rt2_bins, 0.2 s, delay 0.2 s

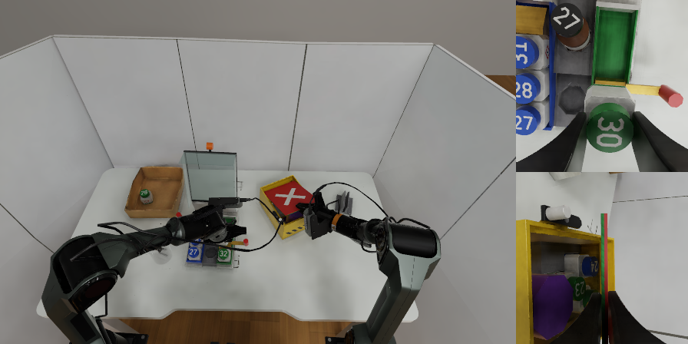R 408 -197 152, 62 69 -38, 37 17 91, 4. L 301 60 151, 34 -1 -94, 3 -100 2, 33. Camera -103 -45 923, 65 -1 -76, 1 -100 2

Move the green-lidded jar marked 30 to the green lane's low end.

0 133 128 122 127 121 130 255 111 130 133 119 129 126 255
